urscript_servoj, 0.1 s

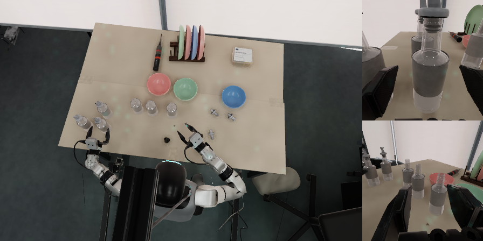R joints -29 -50 26 -39 54 19 -7, 283 -5 194, 62 79 -1, 79 -62 3, 44. L joints -5 28 59 18 -20 1 -56, 247 404 96, 100 0 -3, 0 -100 2, 78. Camera -32 -43 1367, 29 4 -96, 15 -99 0
servoj([-0.5081, -0.8758, 0.4552, -0.6799, 0.9350, 0.3294, -0.1137]) # right
rq_move(118) # right
servoj([-0.0812, 0.4908, 1.0356, 0.3100, -0.3446, 0.0141, -0.9716]) # left
rq_move(12) # left

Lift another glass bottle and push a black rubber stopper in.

servoj([-0.4974, -0.8421, 0.5362, -0.6886, 0.8571, 0.3521, -0.1623]) # right
rq_move(117) # right
servoj([-0.0016, 0.4403, 1.0789, 0.1734, -0.4066, 0.0679, -0.9955]) # left
rq_move(11) # left
